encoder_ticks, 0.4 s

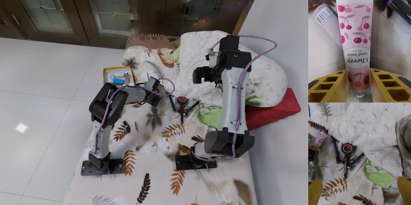R joints -12 78 98 -82 -6 -10, 283 -275 317, 48 0 -88, -1 -100 0, 94. L joints -36 117 71 -14 0 -1, 381 -49 17, 40 -29 -87, -58 -81 1, 26. Camera -179 -8 868, 54 -3 -84, -5 -100 0
1908,2937,3168,1111,1985,1931,94,1636,3384,2853,1894,2048,2040,26

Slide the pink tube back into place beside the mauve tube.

1908,2937,3168,1111,1985,1931,94,1635,3378,2854,1888,2049,2043,38
